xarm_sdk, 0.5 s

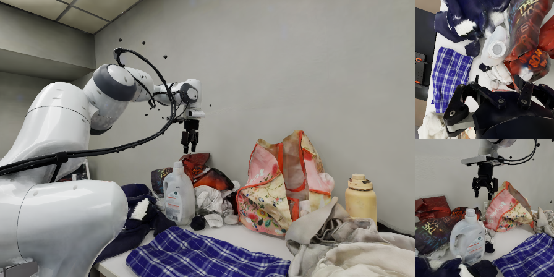R 641 259 347, -5 12 -99, 95 30 -1, 88. Camera -86 -396 432, 80 60 -2, 60 -80 -5
arm.set_servo_cartesian([640.9, 259.0, 346.8, -179.3, -7.5, 107.4])
arm.set_gripper_position(850)

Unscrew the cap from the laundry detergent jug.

arm.set_servo_cartesian([635.8, 325.6, 343.9, -179.6, 0.1, 105.8])
